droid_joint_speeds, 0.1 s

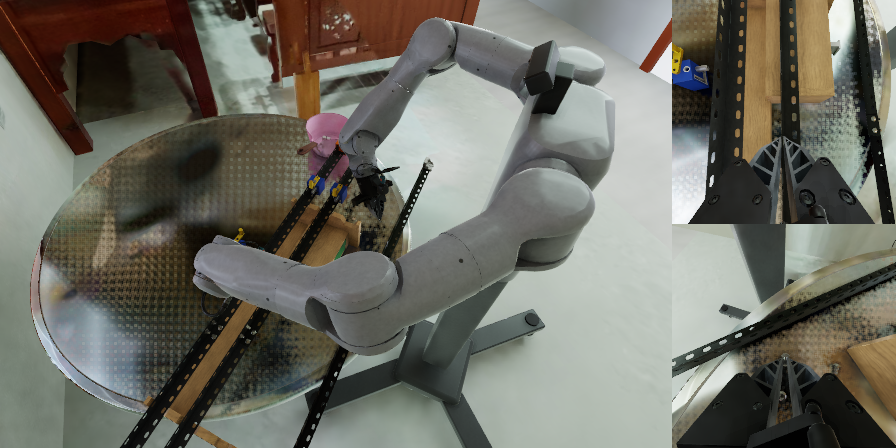R joints 2 -74 -60 -74 31 -35 40, 316 -90 36, -42 25 -87, 47 88 3, 4. L joints 7 -38 21 -61 -29 -2 -64, 461 317 107, 0 -31 -95, -100 1 0, 2. Camera 120 640 940, 26 -56 -78, -91 -42 0

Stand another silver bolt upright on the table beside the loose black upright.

[-0.16, -0.04, 0.03, 0.25, 0.21, -0.17, 0.23, 1.00, 0.00, 0.00, 0.00, 0.00, 0.00, 0.00, 0.00, 1.00]
